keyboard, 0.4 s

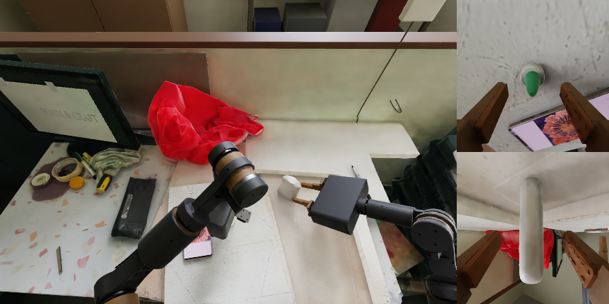R 192 564 285, -68 53 51, -60 -1 -80, 50. L -16 562 211, 0 100 0, -35 0 -94, 42. Base. Camera 646, -2 79 61, 100 3 0

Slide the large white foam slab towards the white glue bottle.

R> d32 r33 s25 x1 L> a31 r37 w6 i5 l2
